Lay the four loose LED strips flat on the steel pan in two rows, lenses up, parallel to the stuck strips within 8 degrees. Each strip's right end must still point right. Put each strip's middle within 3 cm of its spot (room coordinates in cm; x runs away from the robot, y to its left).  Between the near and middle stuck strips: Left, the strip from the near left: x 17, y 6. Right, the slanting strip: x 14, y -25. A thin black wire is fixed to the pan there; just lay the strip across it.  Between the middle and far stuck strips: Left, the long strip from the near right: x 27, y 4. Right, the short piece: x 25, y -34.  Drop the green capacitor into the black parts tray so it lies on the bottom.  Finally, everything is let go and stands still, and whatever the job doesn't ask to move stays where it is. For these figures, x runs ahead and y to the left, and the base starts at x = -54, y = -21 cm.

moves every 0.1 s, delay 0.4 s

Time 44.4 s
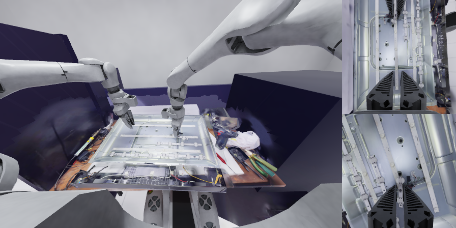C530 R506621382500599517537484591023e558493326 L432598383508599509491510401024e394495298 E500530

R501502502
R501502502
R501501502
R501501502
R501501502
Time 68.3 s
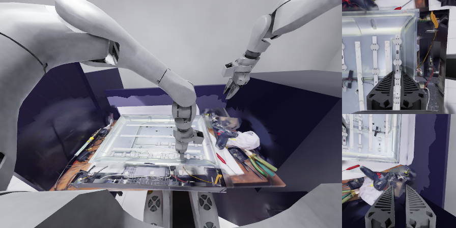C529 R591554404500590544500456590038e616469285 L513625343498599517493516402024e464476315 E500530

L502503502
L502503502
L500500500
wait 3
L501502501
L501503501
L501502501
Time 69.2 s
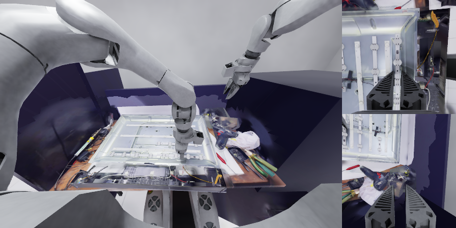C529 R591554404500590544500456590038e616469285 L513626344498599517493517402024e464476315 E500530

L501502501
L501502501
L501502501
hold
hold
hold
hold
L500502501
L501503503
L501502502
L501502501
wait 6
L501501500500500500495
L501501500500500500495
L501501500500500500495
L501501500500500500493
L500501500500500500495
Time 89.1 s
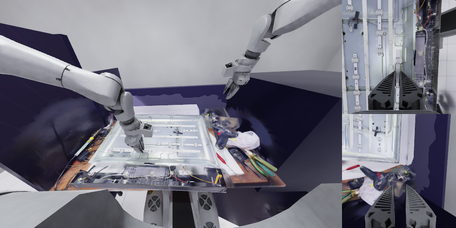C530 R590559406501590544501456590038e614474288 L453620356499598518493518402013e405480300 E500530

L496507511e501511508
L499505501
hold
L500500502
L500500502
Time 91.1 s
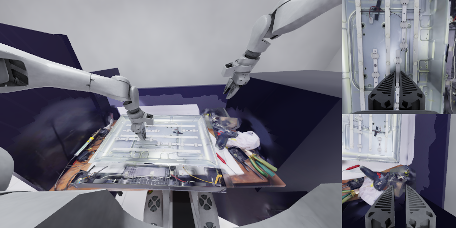C530 R590559406501590544501456590038e614474288 L450622377498599517494517402013e407489308 E500530

hold
hold
L501501498
L501493497
L501485496
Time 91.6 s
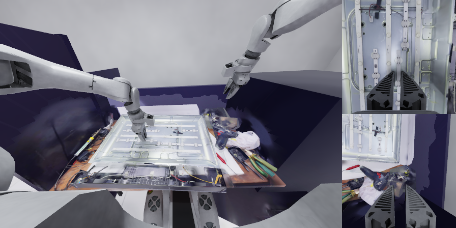C530 R590559406501590544501456590038e614474288 L450623378498598517494517402023e407490309 E500530

L490477498501500501500
L479473500501499503500
L466470504502499506500
L457469506503500507500
L455469505503500507500
L455468506502500507500
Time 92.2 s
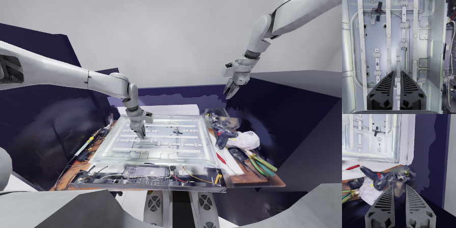C530 R590559406501590544501456590038e614474288 L446616377496598517493517402023e406486305 E500530

L456468506502500507500
L455467507503499508500
L455468506503499508500
L454468506503500507500
L455468506503500507500e501483481
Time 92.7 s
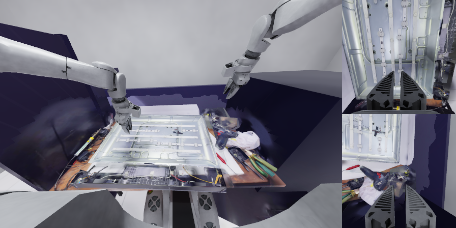C530 R590559406501590544501456590038e614474288 L422602378482596520491518402023e402479296 E500530

L455468506503500507500e503482483
L456465508503500508500
L455466507503500508500
L474480504502500504500
L493492502
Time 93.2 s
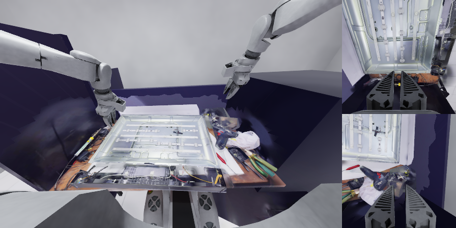C530 R590559406501590544501456590038e614474288 L400589380470593522489520403023e401473288 E500530

hold
hold
hold
L498505499499499499500e500502502
L494517499498496496500e499507509
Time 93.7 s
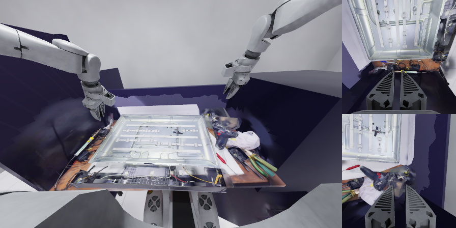C530 R590559406501590544501456590038e614474288 L386579382462589525488522403023e401470284 E500530

L489535497496491492500e498515517
L483550495494486489500e497523525
L479561493493483487500e497530530
L474568489493480486500e496535531
L469571486494478487500e496540529
L464571483496477489500e495543526
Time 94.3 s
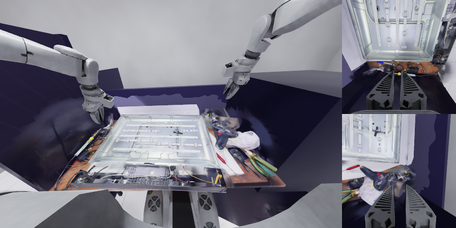C530 R590559406501590544501456590038e614474288 L382590381469593517501519402023e400475289 E500530

L462566480497477491500e495542521
L462557479498479493500e496540517
L464548480499482495500e497535512
L470536483500487497500e497527508
L481522489500492499500e498517504
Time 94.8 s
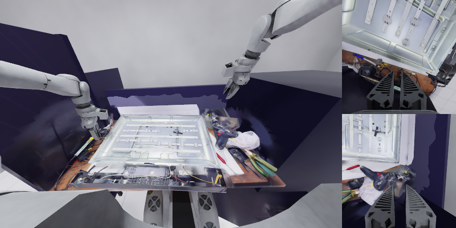C530 R590559406501590544501456590038e614474288 L369619376486599503537508407023e399490300 E500530

L493510495500497499500e499507502
L500504499
hold
hold
hold
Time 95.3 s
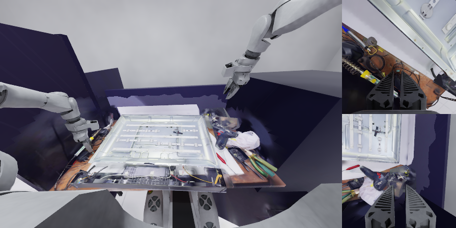C530 R590559406501590544501456590038e614474288 L355636369492600499558504419023e397504305 E500530

hold
hold
hold
L500503500
L499507500
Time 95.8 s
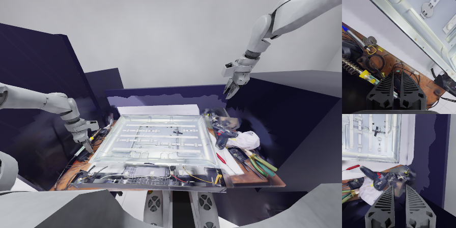C530 R590559406501590544501456590038e614474288 L355636369493600500559504419023e397505306 E500530

L499509500
L500509501
L501509501
L501509501
L500507501
L500505501
L501504501
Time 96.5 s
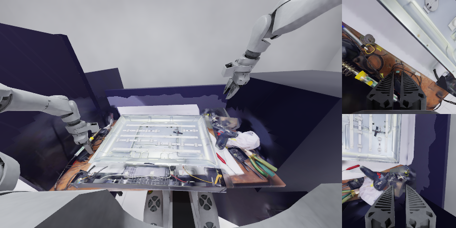C530 R590559406501590544501456590038e614474288 L355641369493600500559504419023e398507307 E500530

L501503502
L501501502
L501501501
hold
hold
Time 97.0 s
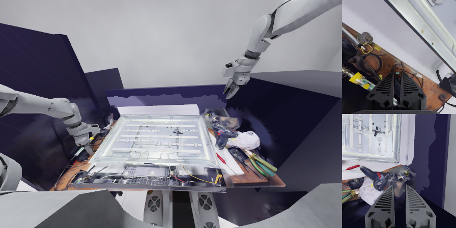C530 R590559406501590544501456590038e614474288 L354643368493600499559504419023e398509308 E500530

L501501501
L501501501
L501501501
L501502500
L500500500
hold
L500499500
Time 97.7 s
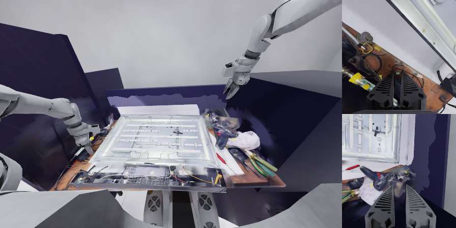C530 R590559406501590544501456590038e614474288 L354644369493600500559504419023e398509308 E500530

L500499499
L500500500500500500495
L500501500500500500495
L500501500500500500495
L500501500500500500495
L500501500500500500495
L499500500500500500495
L498500500500500501495
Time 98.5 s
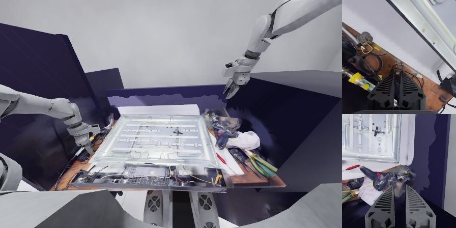C529 R592554404500590544500456590038e616469285 L356639364493600500560504420018e401505303 E500530

L498500501500500501495
L499500500500500500495
L499500500500500500495
L499500500500500500495
L499500500500500501508
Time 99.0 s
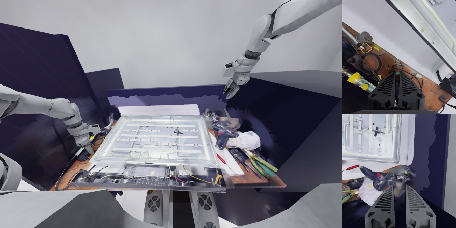C529 R592554404500590544500456590038e616469285 L356639364493600500560504420010e401505303 E500530

hold
hold
hold
hold
L500493500
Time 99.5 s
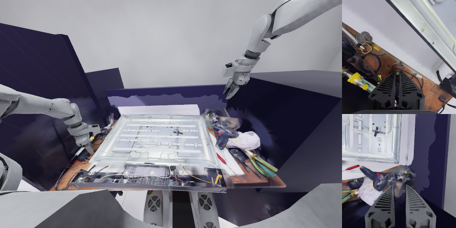C529 R592554404500590544500456590038e616469285 L356639364493600499560504420010e401505303 E500530

L501486500
L501470500
L503457499
L505450502
L505448504
L505448503
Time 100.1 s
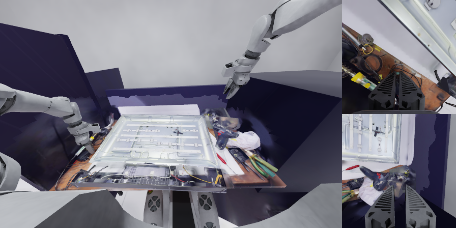C529 R592554404500590544500456590038e616469285 L357634363493600499559504419011e400500301 E500530

L504449502
L504450502e497479483
L504450502e499480485
L503470501
L500488501
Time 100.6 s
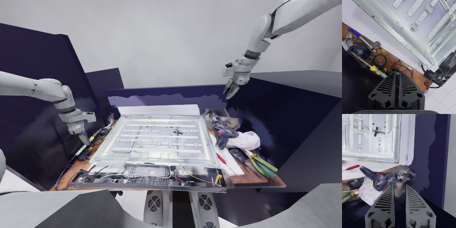C529 R592554404500590544500456590038e616469285 L360610363493600499559503419011e399488294 E500530

L499498499
L498499499
L498499499
L498499499
L498499499
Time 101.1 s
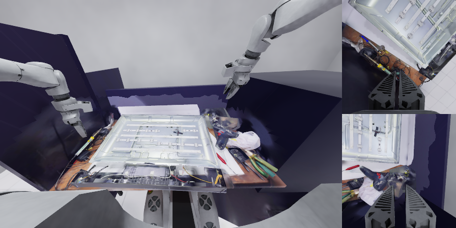C529 R592554404500590544500456590038e616469285 L362598364493600500559504419011e399482290 E500530

L498499499
L498499498
L499499498
L499499498
L498500498
L498500498
L498500498
L498500499
L497500499
L497499498
L499499499
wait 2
L499499499
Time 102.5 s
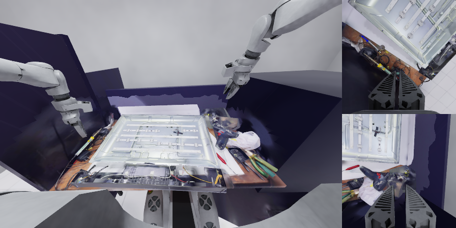C529 R592554404500590544500456590038e616469285 L361598364493600500559504420011e399482290 E500530

L499499499
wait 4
L504499506501501500500e501499501
L517496523504504500500e507497507
L538493546507508499500e515493514
L564492565510513499500e523491522
L590494575512516498500e531490527
L620497578513519496500e539491531
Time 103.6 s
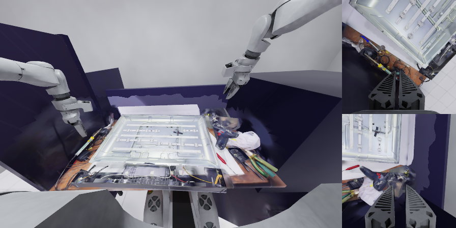C529 R592554404500590544500456590038e616469285 L363597367492600502558506419011e401481292 E500530

L648503573513521493500e547494534
L596506538506514496500e531498522
L611511526505514494500e535501522
L663516525508517489500e549504526
L622515511505513492500e536504519
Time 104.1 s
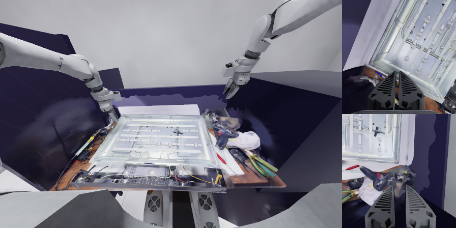C529 R592554404500590544500456590038e616469285 L406593402501597523539521410011e413477302 E500530

L624522491502512491500e539508518
L671525475501513486500e553512520
L625520473500512490500e539510514
L614526456498510491500e538513511
L648525434496509486500e549517510
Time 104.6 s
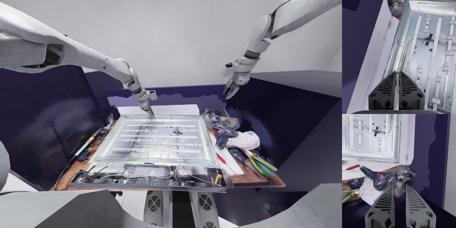C530 R590559406501590544501456590038e614474288 L472602420523592533519529406011e432483318 E500530

L608521442495508490500e537513507
L590522436495506492500e534514504
L608518419493505490500e541517502
L577515434494505493500e529513501
L557514439494503495500e525512499
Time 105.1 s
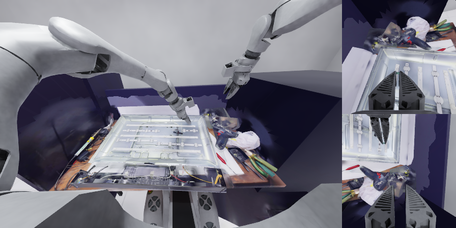C530 R590559406501590544501456590038e614474288 L541612396547585523507523403011e453488323 E500530

L562510432493502494500e527512498
L559509428493504494500e526512497
L534507456495502497500e516509498
L515503481e507504499
L504501496
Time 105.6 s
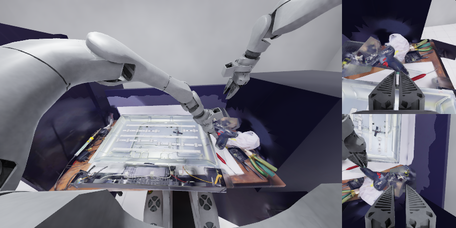C530 R590559406501590544501456590038e614474288 L576617368557581514505514401011e465493324 E500530

hold
hold
hold
hold
hold
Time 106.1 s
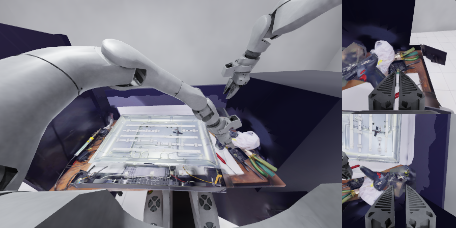C530 R590559406501590544501456590038e614474288 L589619352561579507502508400011e473497323 E500530

L509512502
L519524503
L516520500
L518520498
L522524501
L518519498e511525500
L518519497e510527499
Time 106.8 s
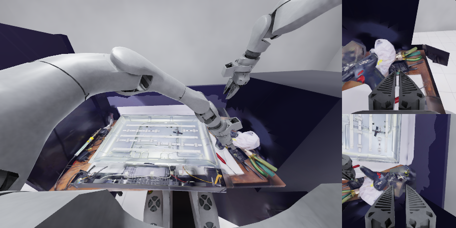C530 R590559406501590544501456590038e614474288 L593625353560579508503507400011e477502323 E500530

L519527499
L515522498
L506510496500501500514
L501502498500501500513e498504502
L500500499500500500508
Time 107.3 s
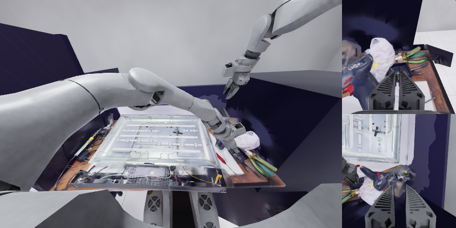C530 R590559406501590544501456590038e614474288 L601633355561579508503508400011e484512322 E500530

hold
hold
hold
L496495500
L492489500
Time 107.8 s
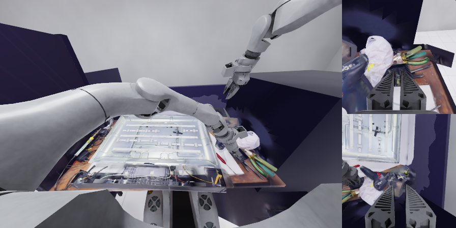C530 R590559406501590544501456590038e614474288 L604637354561579508503508400022e487517321 E500530

L480471502
L471457503
L465451506e456461511
L464450507e455461507
L477471507
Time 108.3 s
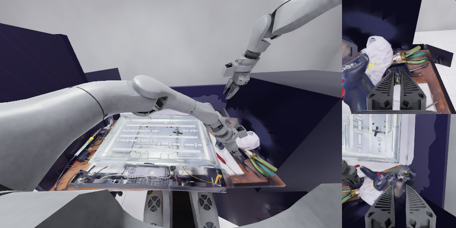C530 R590559406501590544501456590038e614474288 L601633353561579507503507400022e482513322 E500530

L492489506
L499498501
hold
hold
hold
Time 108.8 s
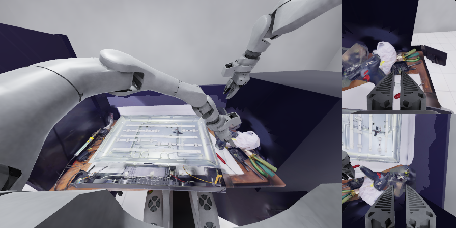C530 R590559406501590544501456590038e614474288 L589616354561579508503508400022e468500326 E500530

hold
hold
hold
hold
hold
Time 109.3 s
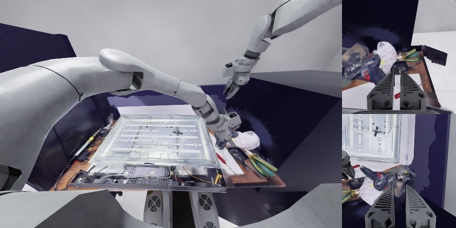C530 R590559406501590544501456590038e614474288 L589616354561579508503508400022e468499325 E500530

hold
hold
hold
hold
hold
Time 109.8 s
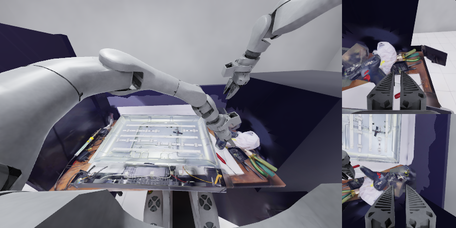C530 R590559406501590544501456590038e614474288 L589616354561579508503508400022e468499325 E500530

done
